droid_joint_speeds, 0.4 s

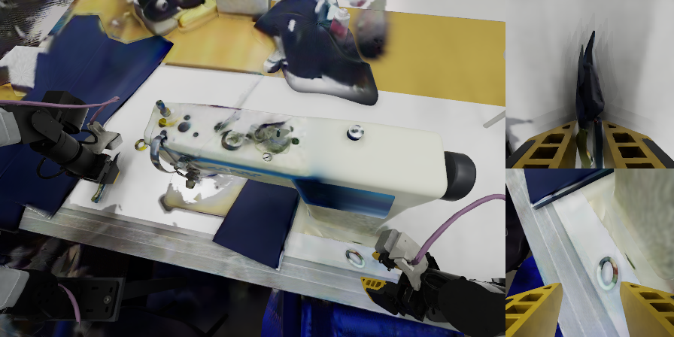R joints 85 39 15 -28 13 32, 57 -205 64, 28 57 -77, 77 -62 -18, 51. L joints -2 101 53 -43 0 12, 274 400 12, -1 0 -100, -23 -97 0, 19. Camera 56 4 563, 39 4 -92, 0 -100 -4

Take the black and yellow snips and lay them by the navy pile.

[0.00, -0.02, 0.01, -0.02, 0.00, 0.00, 0.45, -0.01, -0.01, -0.01, 0.00, 0.00, -0.01, 0.91]
